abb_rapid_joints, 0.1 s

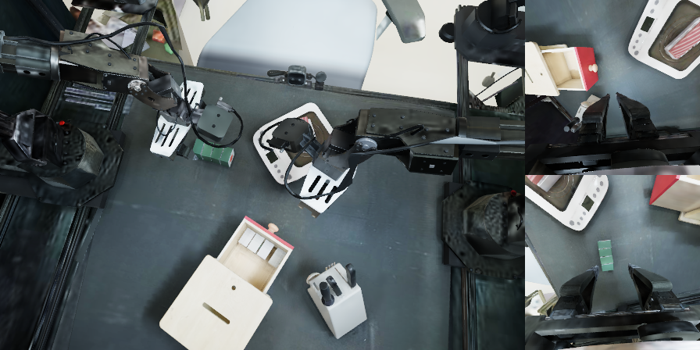R joints 15 -16 41 -9 50 34, -60 -176 118, 5 27 -96, 98 -21 -1, 56. L joints -3 5 11 12 65 18, 28 69 150, 18 -15 -97, -88 41 -23, 9. Camera 178 -6 745, -29 -4 -96, -16 99 0
T_ROB_R: MoveAbsJ [15.3,-15.7,41.3,-9.2,49.5,34.0], vmax, fine, tool0;
T_ROB_R: g_MoveTo 56.2;
T_ROB_L: MoveAbsJ [-2.6,5.5,11.4,12.1,65.1,17.6], vmax, fine, tool0;
T_ROB_L: g_MoveTo 9.4;

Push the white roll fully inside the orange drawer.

T_ROB_R: MoveAbsJ [20.4,-13.8,43.4,-11.4,47.0,39.2], vmax, fine, tool0;
T_ROB_L: MoveAbsJ [5.7,10.2,3.1,2.7,67.0,28.1], vmax, fine, tool0;
T_ROB_L: g_MoveTo 16.4;
